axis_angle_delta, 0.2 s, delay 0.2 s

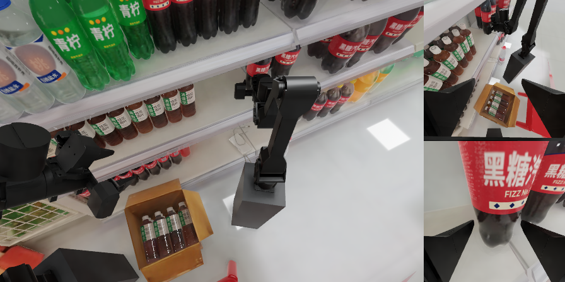R 361 -521 465, 88 -41 -24, -43 -90 0, 86. L 116 19 654, 23 -69 -68, -95 -32 1, 86. Camera -142 -92 1083, 46 -21 -86, -42 -91 -1

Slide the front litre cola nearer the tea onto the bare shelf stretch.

right position: 2.3 -1.0 -0.2; rotation: -0.81 0.33 -0.49 0.3
left position: 0.0 0.0 0.0; rotation: -0.45 -0.78 -0.43 0.1
